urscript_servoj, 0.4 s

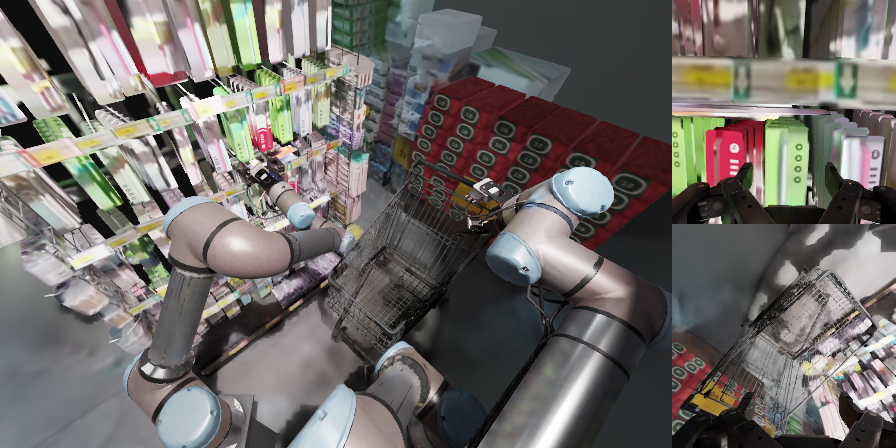R joints 44 -126 110 -94 -70 -41, 373 -364 1042, 47 1 -88, 1 100 1, 87. L joints 56 -51 90 -243 -18 24, 719 282 1002, 76 63 13, -64 77 0, 77. Camera -74 3 1575, 66 -2 -75, 0 -100 3
servoj([0.7632, -2.2067, 1.9271, -1.6319, -1.2227, -0.7210]) # right
rq_move(1) # right
servoj([0.9779, -0.8867, 1.5682, -4.2496, -0.3075, 0.4225]) # left
rq_move(29) # left

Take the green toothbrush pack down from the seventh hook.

servoj([1.0660, -0.8213, 1.4837, -4.1512, -0.3769, 0.3381]) # left
